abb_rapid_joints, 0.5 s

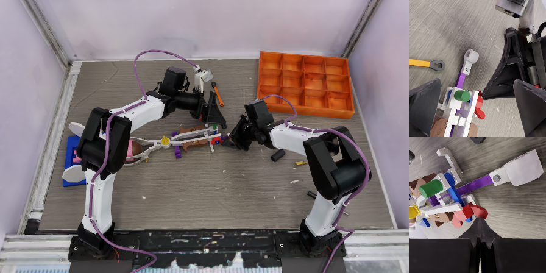R joints 24 102 53 -4 -17 59, 334 -68 43, 40 51 -76, -34 -69 -64, 0. L joints -26 124 87 -3 50 -11, 400 -42 101, 11 -90 -42, -67 -37 64, 89. Camera -162 -9 962, 49 1 -87, -1 -100 -2
T_ROB_R: MoveAbsJ [23.8,101.8,52.7,-4.1,-17.1,58.9], vmax, fine, tool0;
T_ROB_R: g_MoveTo 0.0;
T_ROB_L: MoveAbsJ [-26.5,123.8,86.8,-3.4,49.6,-11.4], vmax, fine, tool0;
T_ROB_L: g_MoveTo 88.6;

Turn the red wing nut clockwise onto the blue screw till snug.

T_ROB_R: MoveAbsJ [23.9,100.1,53.2,-5.4,-16.2,59.2], vmax, fine, tool0;
T_ROB_L: g_MoveTo 89.4;
